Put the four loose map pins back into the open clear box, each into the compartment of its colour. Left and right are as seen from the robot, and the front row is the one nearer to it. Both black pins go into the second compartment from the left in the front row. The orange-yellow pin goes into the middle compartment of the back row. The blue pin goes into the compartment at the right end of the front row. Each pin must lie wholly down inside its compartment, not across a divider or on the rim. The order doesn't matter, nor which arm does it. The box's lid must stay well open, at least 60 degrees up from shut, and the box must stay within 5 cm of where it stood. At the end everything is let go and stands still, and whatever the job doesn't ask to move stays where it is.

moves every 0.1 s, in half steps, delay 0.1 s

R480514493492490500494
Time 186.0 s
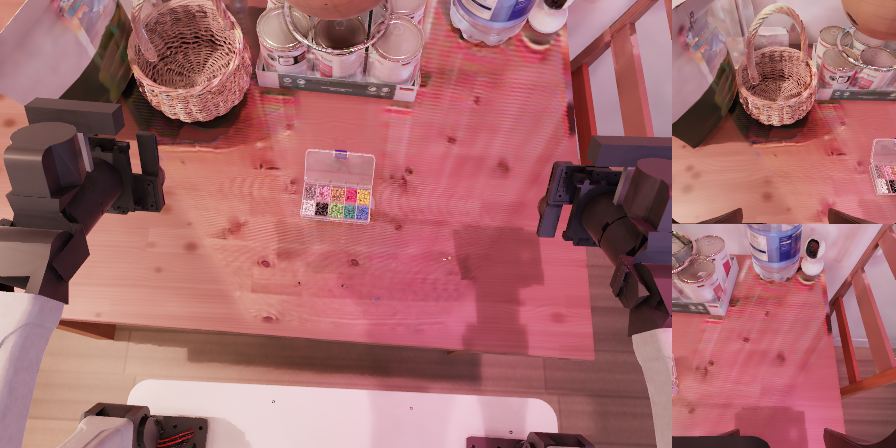C572 R577675314503566575600499496074 L430672326507563578600500491074

R459528486484480499494
R439544478476470499490
R424560470468464498500
R442556471470470498495
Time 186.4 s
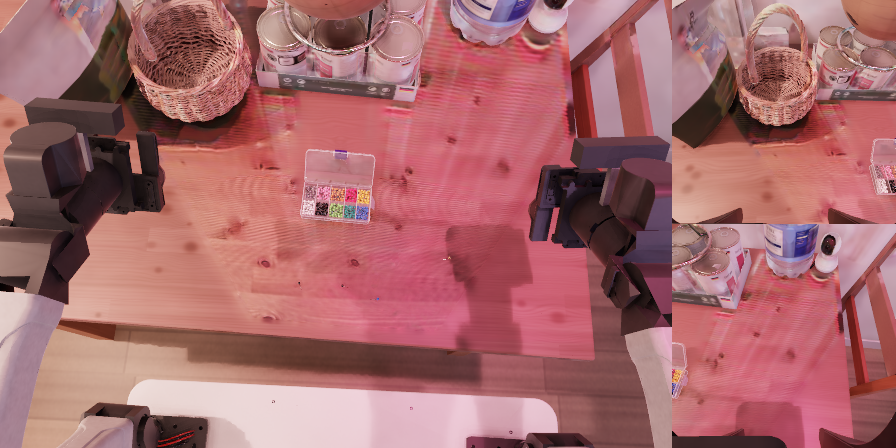C572 R572677314497568573600499505061 L430672326507563578600500491074

R444558469468472496496
R442560465468470494492
R448552469472474494500
R444556467469470492496
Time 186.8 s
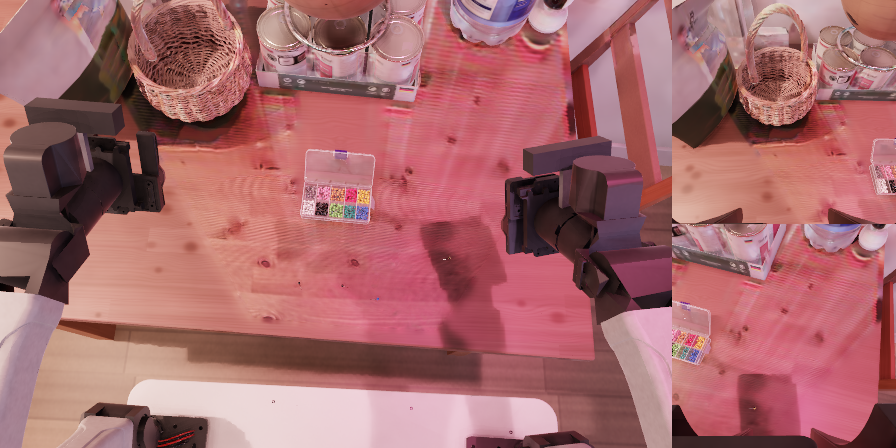C572 R562684310488577563598499520053 L430672326507563578600500491074

R444558465467470490492
R450552471471474490500
R446556467471472490495
R446558465471470488492
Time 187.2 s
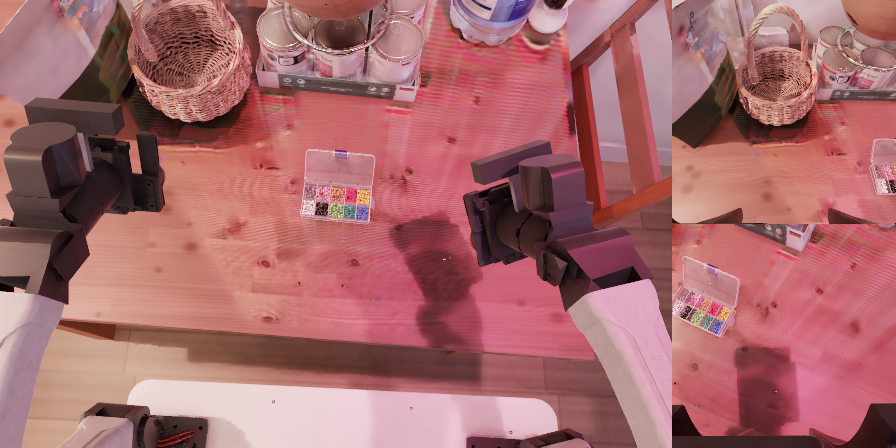C572 R553691307482584551594499534045 L430672326507563578600500491074

R454548471475474489500
R450554469473472486496
R450556469473470484493
R456548473477474485500
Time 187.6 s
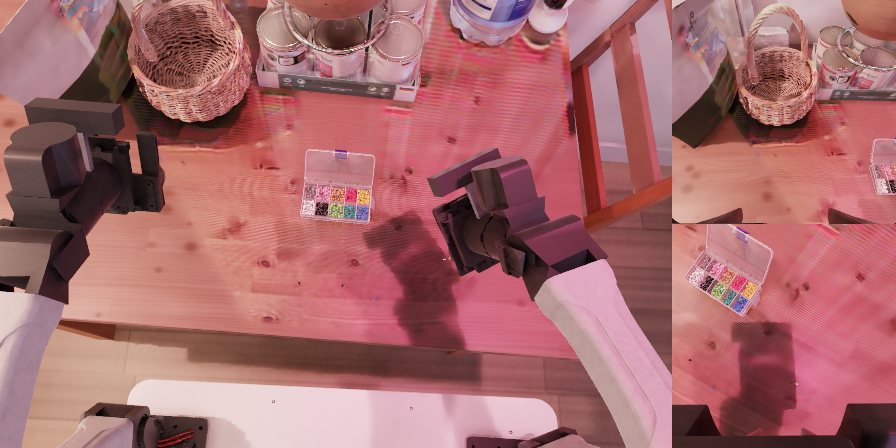C572 R544698304480590539588500547032 L430672326507563578600500491074

R456554471475472483496
R456558469475470481492
R464548474479474483500
R460556470479470481500
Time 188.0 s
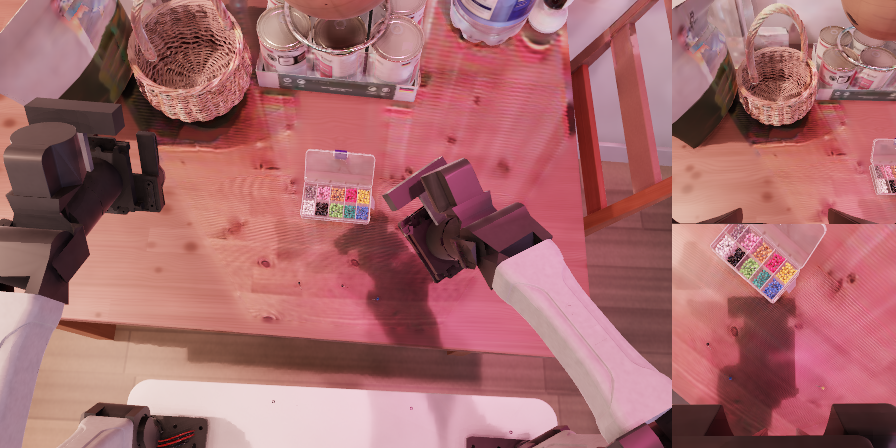C572 R535705301480594526580500560026 L430672326507563578600500491074

R460558470479466479500
R471546478483472481500
R467554476483468479500
R470556474483466477500
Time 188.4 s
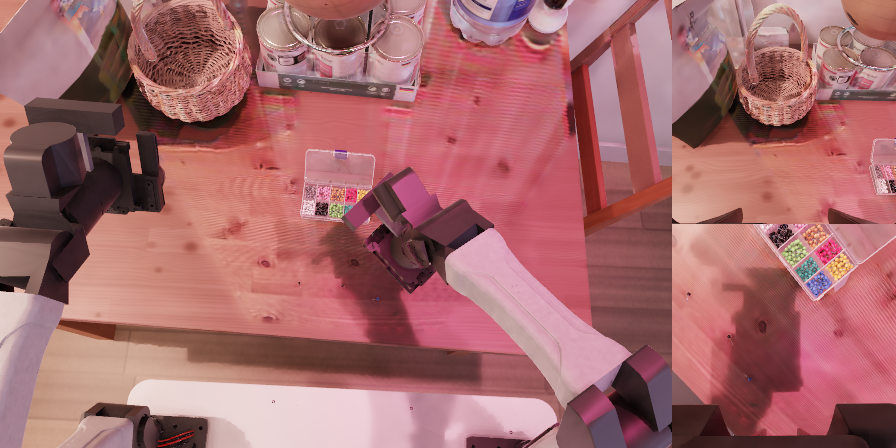C572 R527712298483597515570501572027 L430672326507563578600500491074

R479546481487472481500
R481550479487470481500
R487546481487470481500
R487544487489470481500
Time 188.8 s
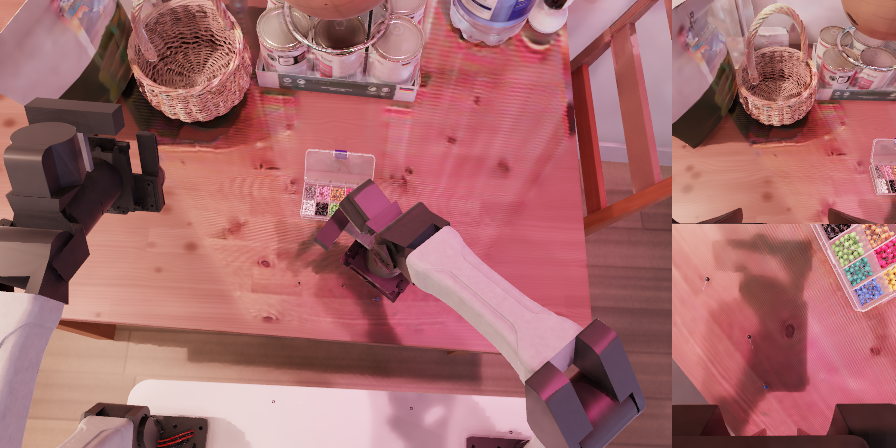C572 R521719295489599508558501581027 L430672326507563578600500491074

R489546485489468481500
R497540484491470483500
R503534488493474484500
R505530490493478486500
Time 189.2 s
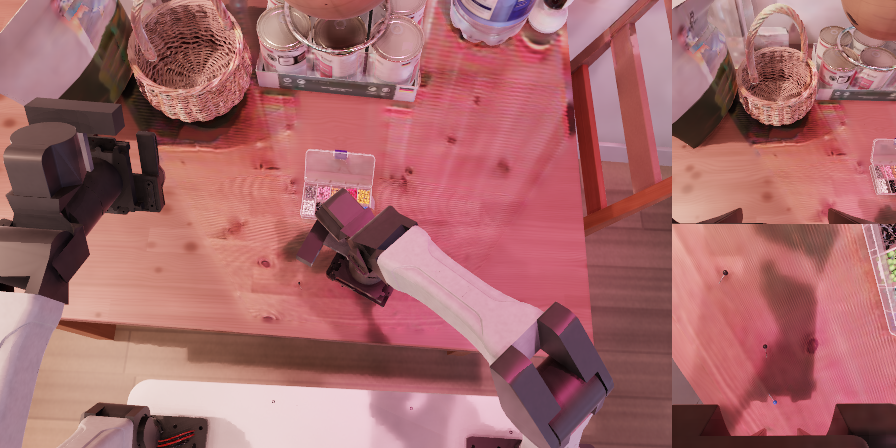C572 R518724294493600503546500589027 L430672326507563578600500491074

R504528492493480486500
R504528492495480486500
R506530492495478486500
R508530492495478488500
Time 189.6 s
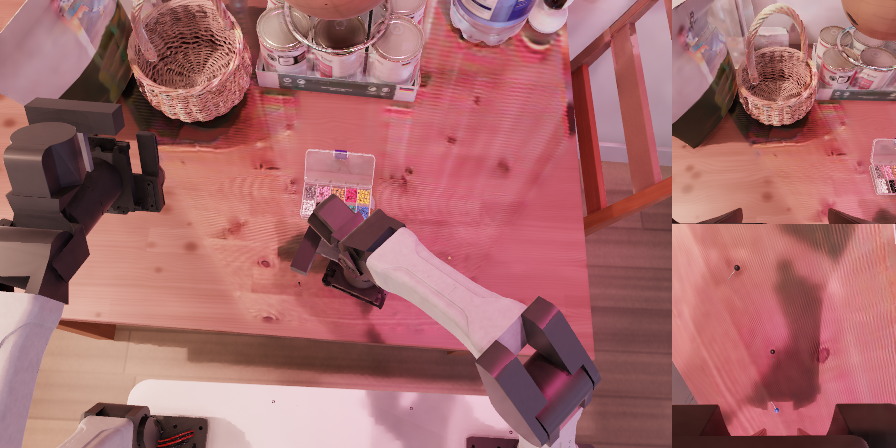C572 R517727294496600502538500592027 L430672326507563578600500491074

R508526494495484490500
R510522493495490490500
R510518493496494492500
R508518494496494492500
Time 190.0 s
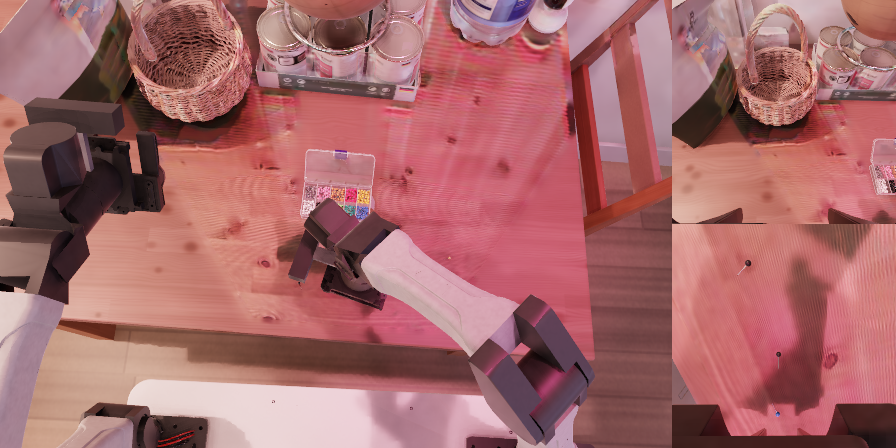C572 R517728294497600501533500594027 L430672326507563578600500491074

R508518492496496492500
R508516492496496492500
R508514494498496492500
R506508494
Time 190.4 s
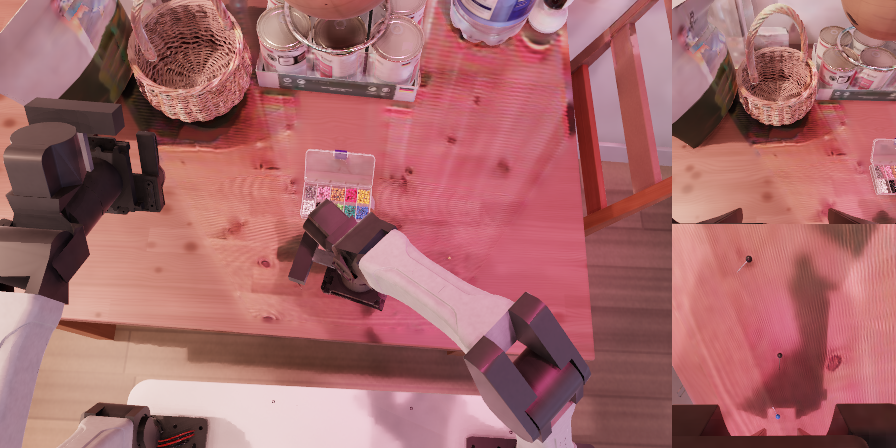C572 R518730294499600500532500595027 L430672326507563578600500491074

R506502496
R504500496
R504500498
R504500496
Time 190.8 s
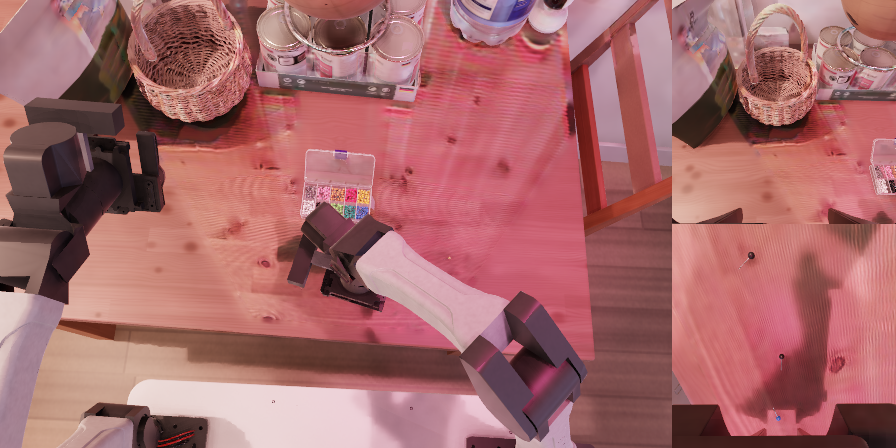C572 R518730293501600500530500595027 L430672326507563578600500491074

hold
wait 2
R508504494
R513508489
R513514489
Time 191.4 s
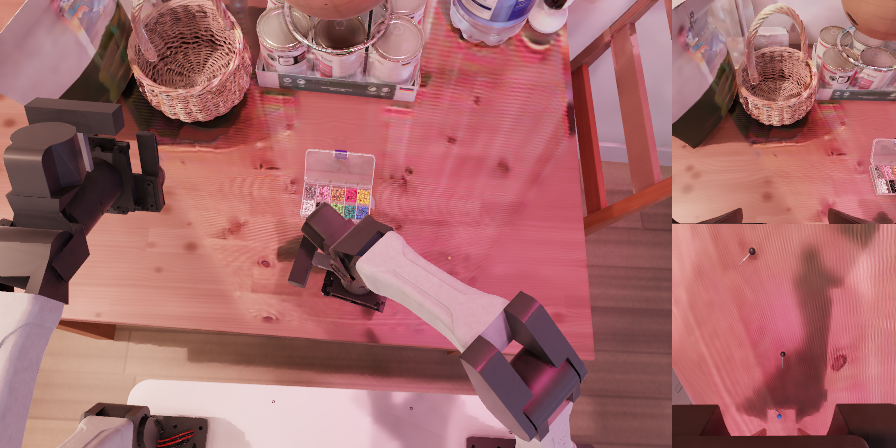C572 R519730293502600499530500595027 L430672326507563578600500491074

R506512496
R496512508504502506500
R491512511506502508500
R493512510504502508500
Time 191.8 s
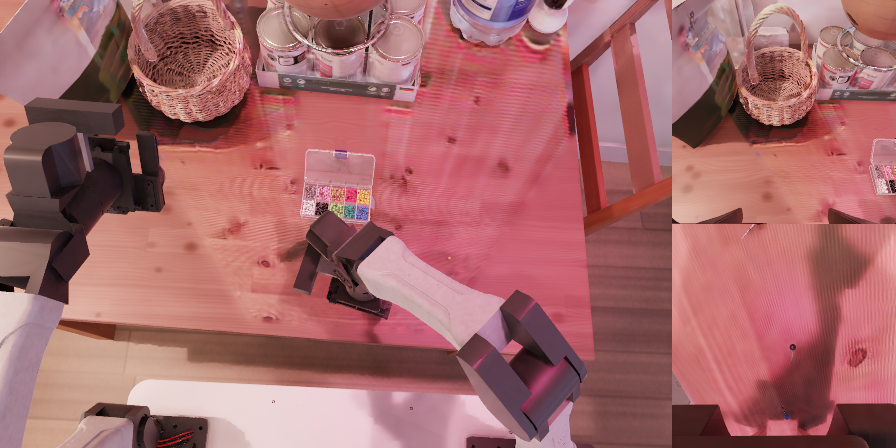C572 R521733291504600497530501595027 L430672326507563578600500491074

R496514506502502506500
R496518506502500506500
R494522506502500506500
R494526506502500506500
R494530506502500506500
R496532506502502506500
R494532506502502506500
R496532506
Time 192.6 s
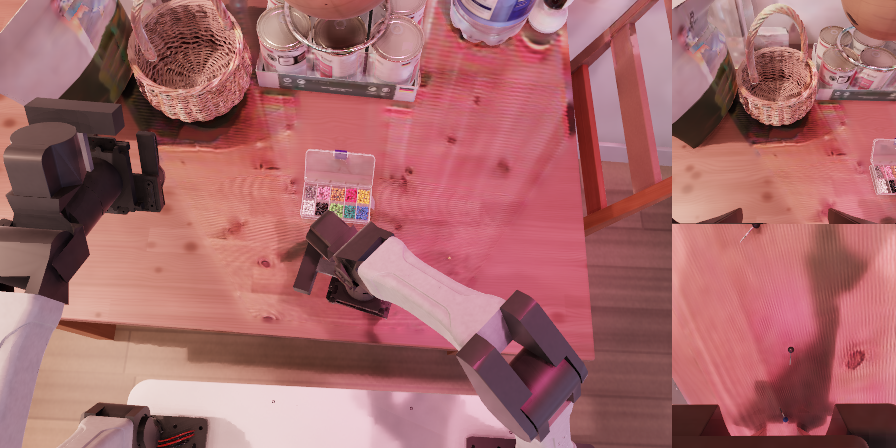C572 R520733291503600498530501595027 L430672326507563578600500491074

R494532506
R494532506
R494532506
R494532506
R494532506
R494532506
R494496506504502508500
R494460506509502512500
R479452513509502512500
R467448520509502512500
R463454522507502510500
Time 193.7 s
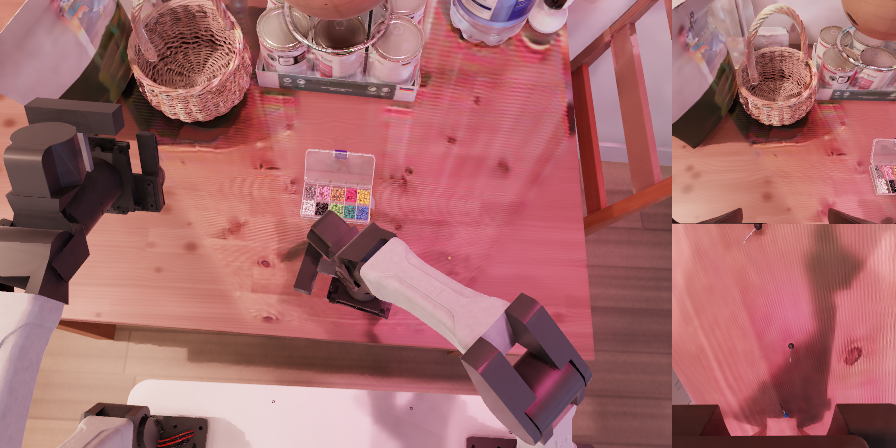C572 R520732291502600499530500595027 L430672326507563578600500491074

R471476516504500506500
R488500503498502500500
R502518492494502496500
R502516494494502496500
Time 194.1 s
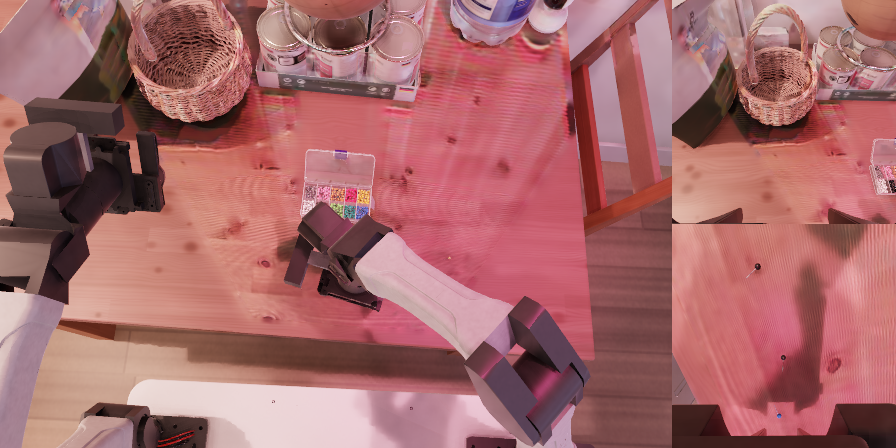C572 R517728293500600501529499596027 L430672326507563578600500491074

R498508498
R496502500
R494500500
R494500502
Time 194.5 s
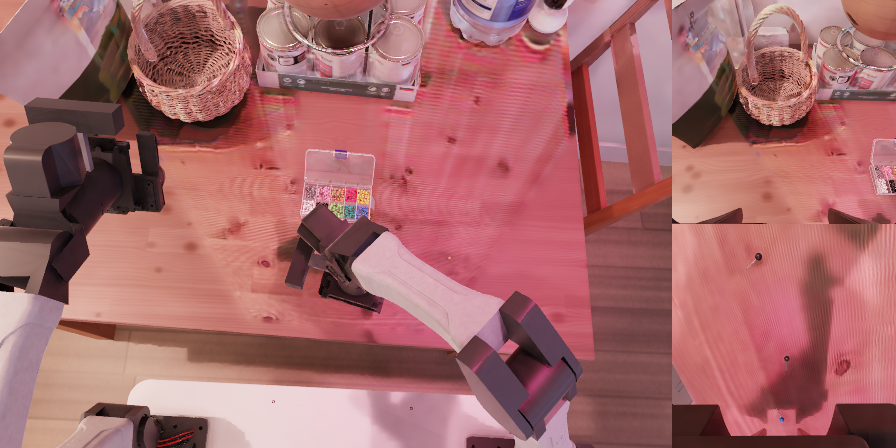C572 R517730293502600499529500596027 L430672326507563578600500491074

R494500500
R494502502
R494508500
R494514500
R494514502
R494516502
R496518500
R498514498
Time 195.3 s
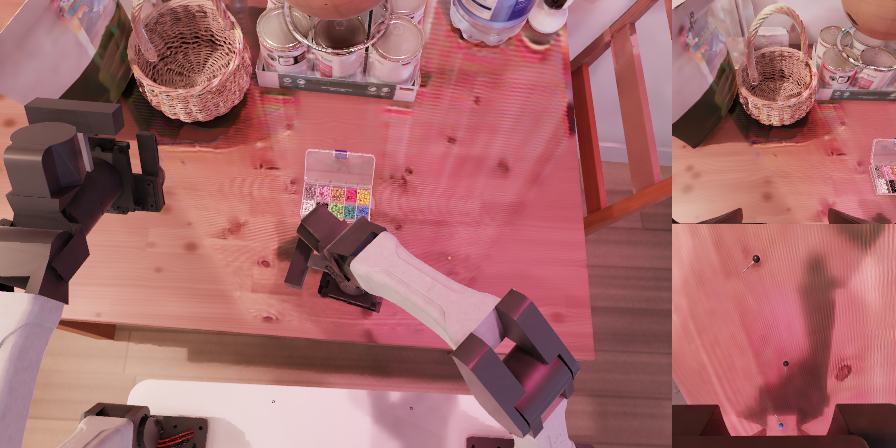C572 R517732293502600499529500596027 L430672326507563578600500491074

R498512498
R500510496
R498508498
R500508496
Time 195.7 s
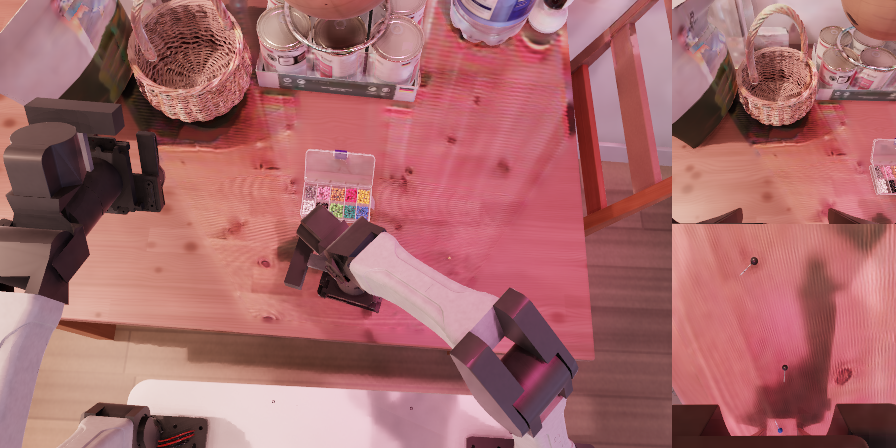C572 R517732293501600500529500596027 L430672326507563578600500491074

R500508496
R500506496
hold
hold
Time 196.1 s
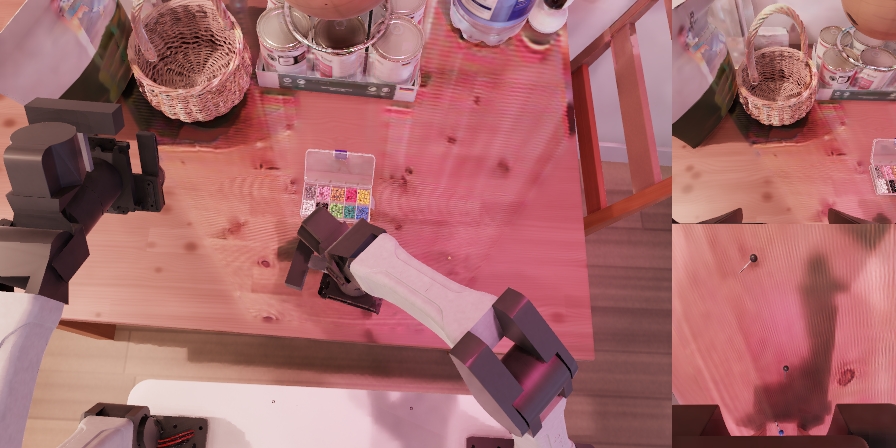C572 R517733293502600500530500595027 L430672326507563578600500491074

hold
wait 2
R502504500
R502508500
R502508500500500500474
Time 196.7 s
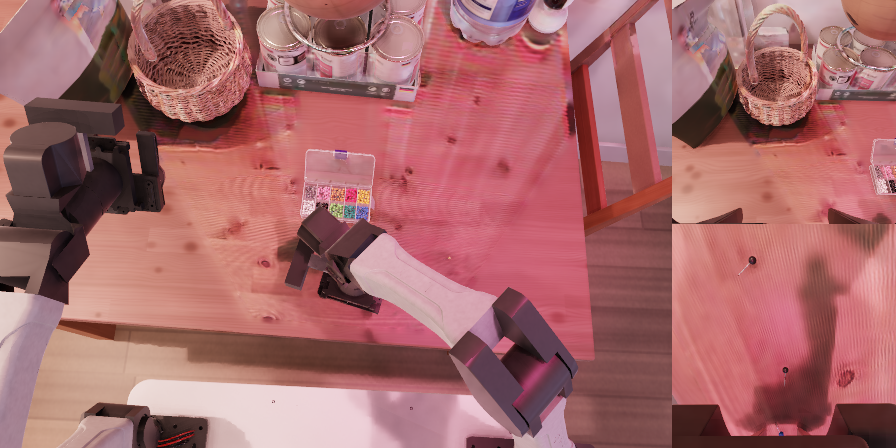C572 R517733293501600500530500595027 L430672326507563578600500491074

R502508500500500500474
R502502496498500500487
R502502494
R502502494
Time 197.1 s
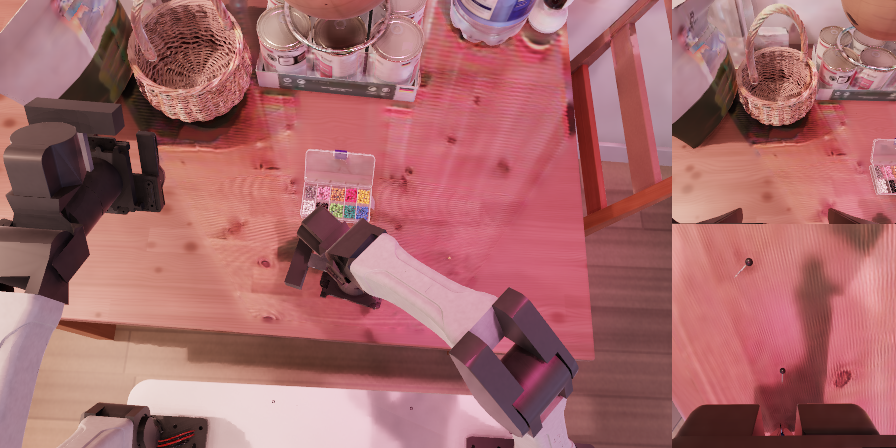C572 R517733294501600501530499595002 L430672326507563578600500491074

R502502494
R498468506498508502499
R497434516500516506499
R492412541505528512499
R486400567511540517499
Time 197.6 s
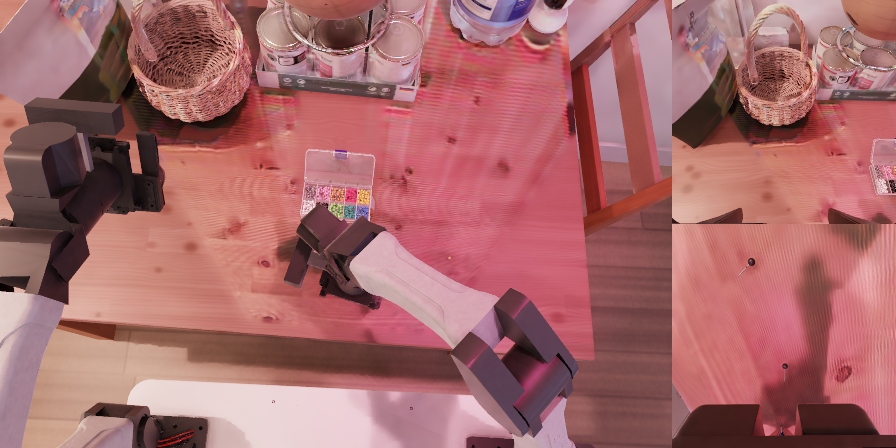C572 R516731293501600499533501594002 L430672326507563578600500491074

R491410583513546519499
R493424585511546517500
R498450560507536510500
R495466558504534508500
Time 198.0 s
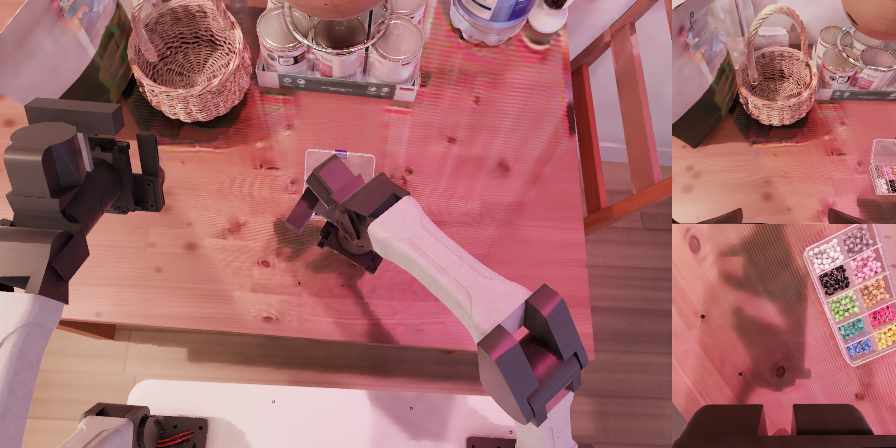C572 R514718307491599508553498585000 L430672326507563578600500491074

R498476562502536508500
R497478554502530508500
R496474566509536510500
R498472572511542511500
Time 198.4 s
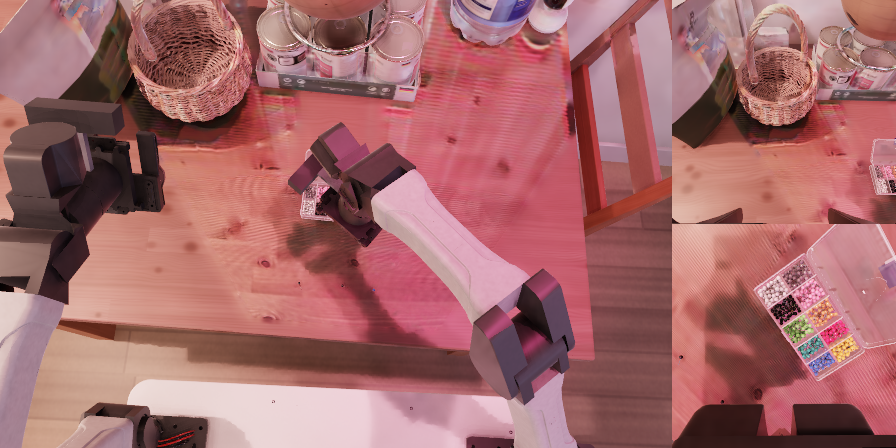C572 R512716316488599512566499575000 L430672326507563578600500491074

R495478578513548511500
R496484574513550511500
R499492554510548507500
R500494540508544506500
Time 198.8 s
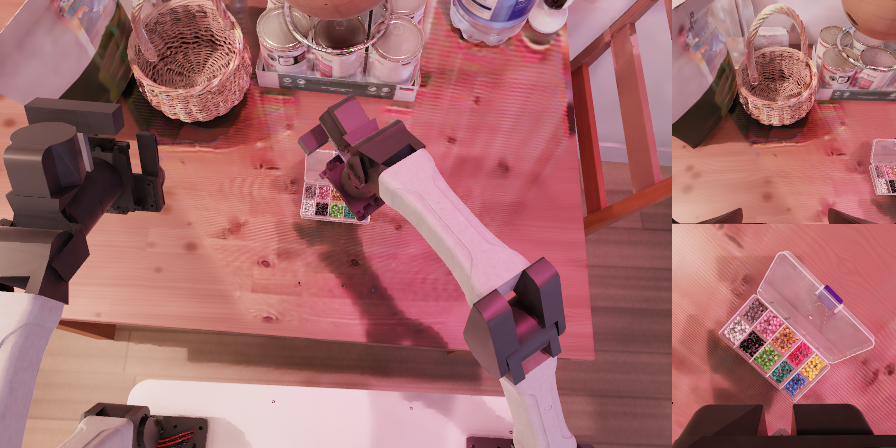C572 R510715326485597519581501559000 L430672326507563578600500491074

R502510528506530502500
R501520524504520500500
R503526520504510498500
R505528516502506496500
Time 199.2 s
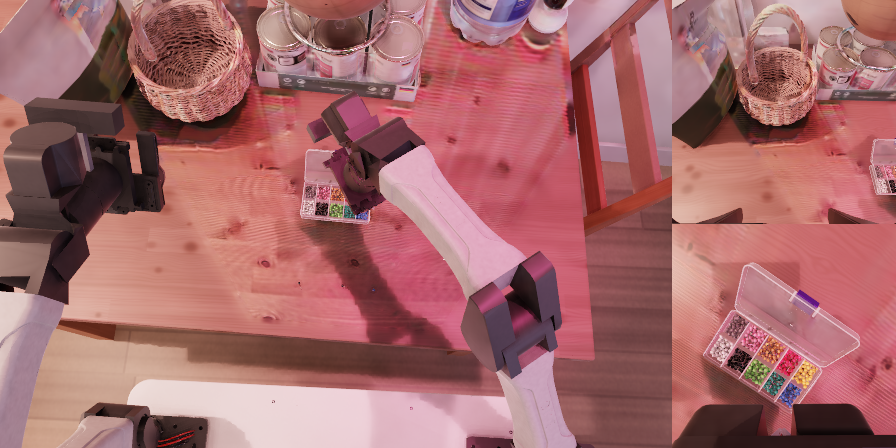C572 R510717328487597521588502548000 L430672326507563578600500491074

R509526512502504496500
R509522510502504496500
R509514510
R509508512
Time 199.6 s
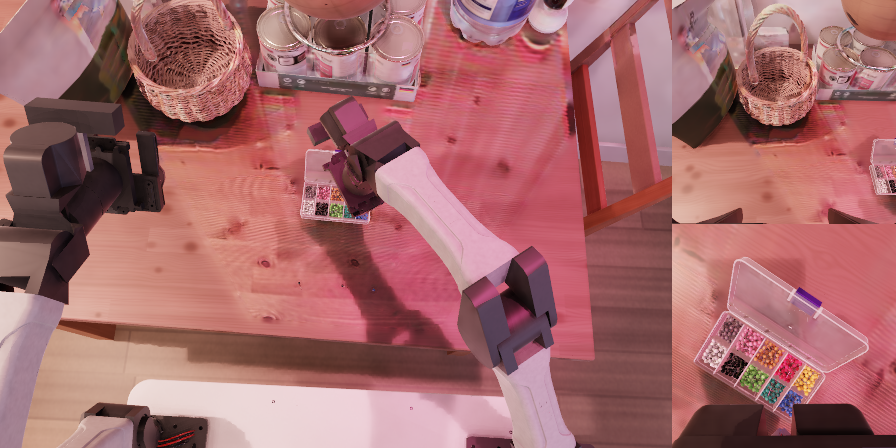C572 R510721328488597520589502546000 L430672326507563578600500491074

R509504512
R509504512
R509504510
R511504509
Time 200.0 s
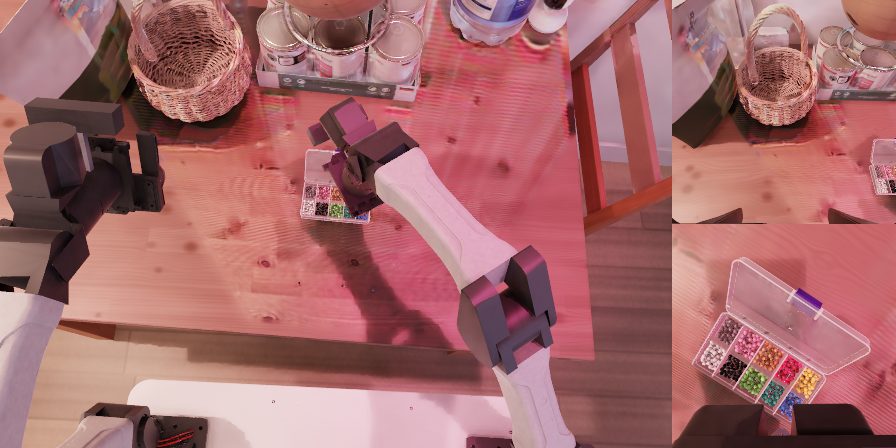C572 R510722329488597520589501546000 L430672326507563578600500491074

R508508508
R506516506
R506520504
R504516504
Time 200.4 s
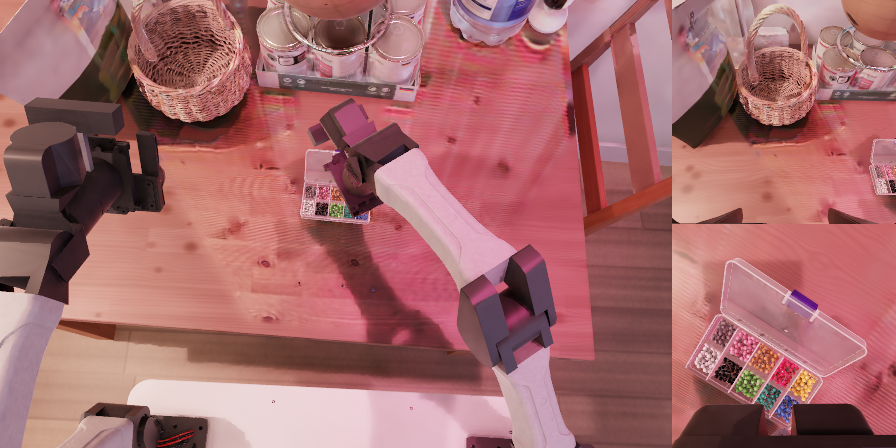C572 R510723329489597522589500546000 L430672326507563578600500491074

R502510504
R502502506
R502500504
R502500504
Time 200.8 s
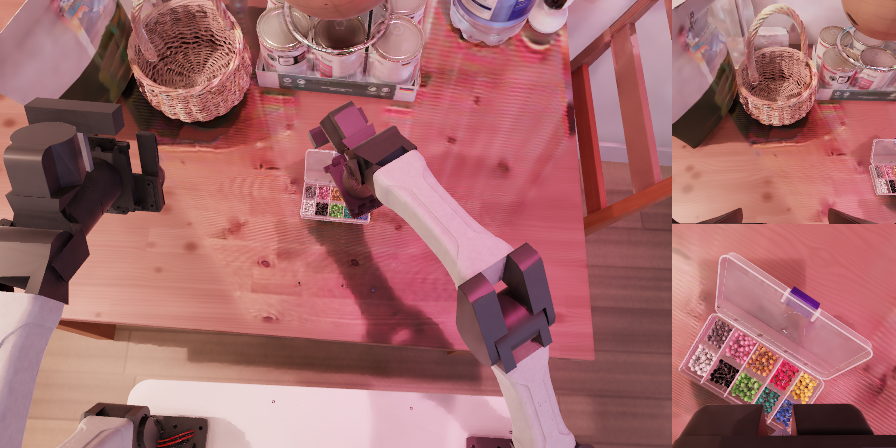C572 R510725329489597521589500546000 L430672326507563578600500491074

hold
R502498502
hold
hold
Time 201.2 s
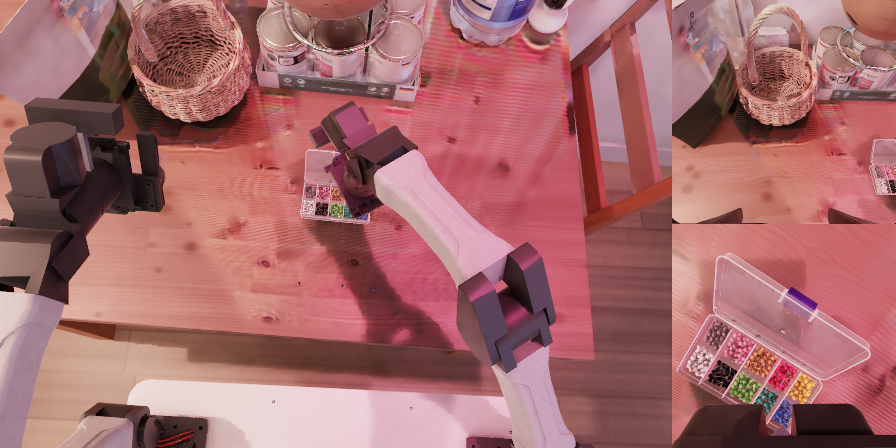C572 R511725329489597522589500545000 L430672326507563578600500491074

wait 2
R500474496500508500500
R499448490500518500500
R502436474498532500514
R502428462496542500507
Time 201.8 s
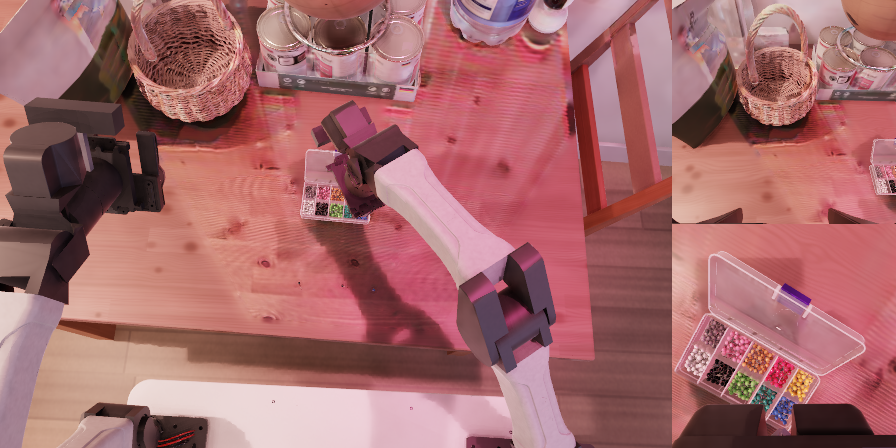C572 R511724329491597521591499541000 L430672326507563578600500491074

R507436444492548500509
R506440430492552500500
R505452418490552501512
R503466410486552501500
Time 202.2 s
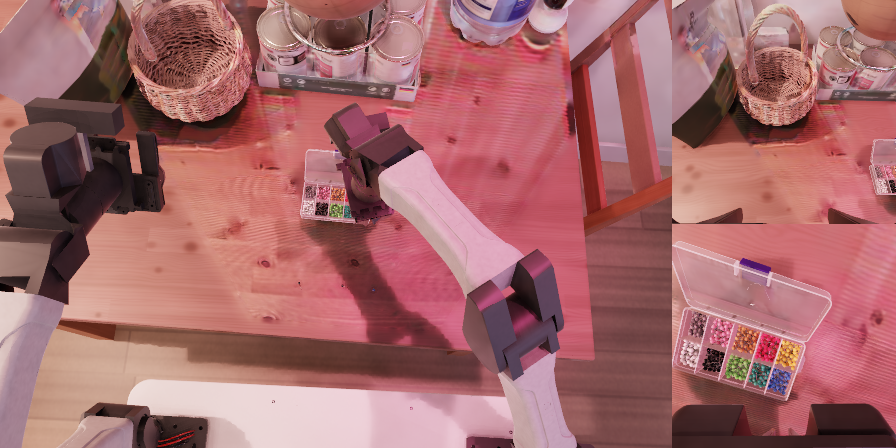C572 R513720322498598517598499519011 L430672326507563578600500491074

R501482412486552503508
R501490414486552505505
R499494422488554507508
R490494432493554510505
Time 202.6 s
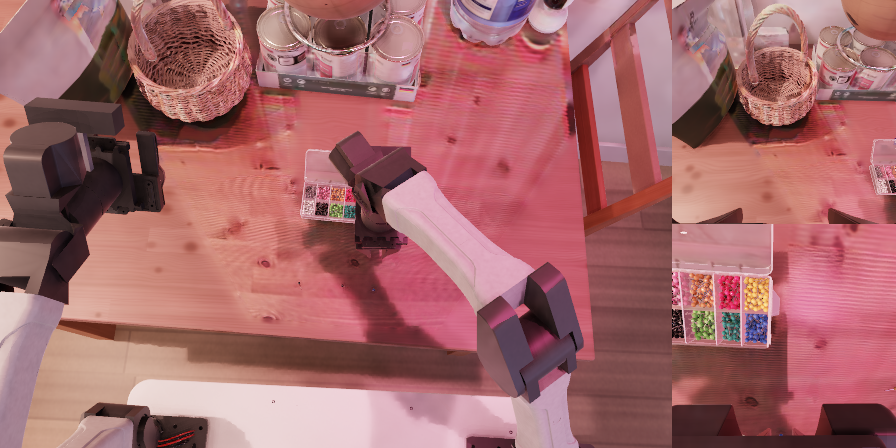C572 R516722307505600506600496493019 L430672326507563578600500491074

R483496449497554514506
R480498459499554514500
R477496477501548514500
R473494490503542514500
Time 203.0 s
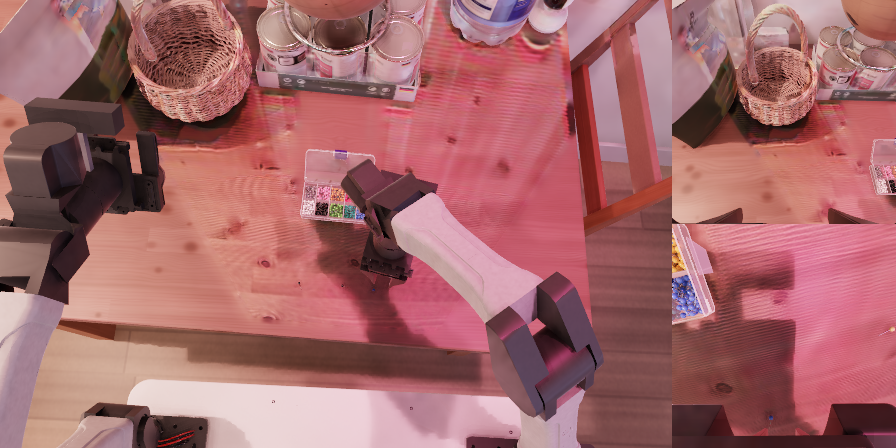C572 R518726297507600499594493468024 L430672326507563578600500491074

R474496500505528512500
R478498503505518512500
R482498503505508510500
R486500503504504508500
